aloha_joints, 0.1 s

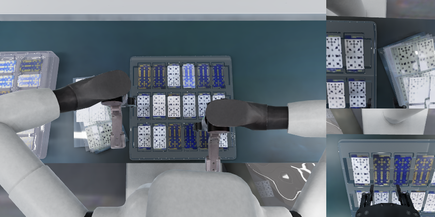R joints 72 37 -105 -117 -26 -5 74, 253 -89 69, -1 0 -100, 0 100 0, 49. L joints -93 44 127 -105 22 -19 -53, 338 193 59, 0 1 -100, -5 100 1, 49. Camera 131 55 1137, 18 0 -98, 0 -100 0
[-1.621, 0.767, 2.222, -1.838, 0.387, -0.329, -0.928, 0.69, 1.257, 0.644, -1.840, -2.035, -0.456, -0.083, 1.283, 0.69]

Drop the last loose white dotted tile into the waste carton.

[-1.634, 0.824, 2.243, -1.848, 0.422, -0.363, -0.907, 0.68, 1.250, 0.522, -1.841, -1.984, -0.441, -0.025, 1.302, 0.67]
